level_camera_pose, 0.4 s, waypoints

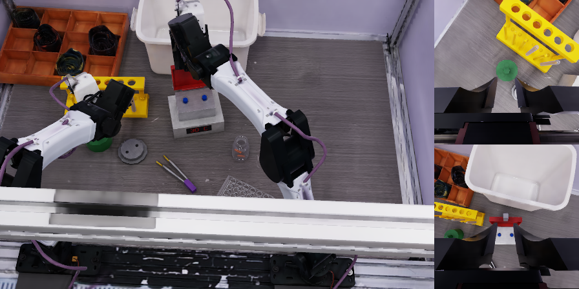R -63 1058 869, -15 57 80, 98 -1 19, 39. L -308 1176 732, -44 67 60, 81 1 59, 43. Camera 1284, 0 87 50, 100 0 0
R484764467485557580598499519039 L423794433456567560581501559043

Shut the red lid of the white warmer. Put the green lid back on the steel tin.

R484769471486558580598499518040 L421800436456568559581502558044
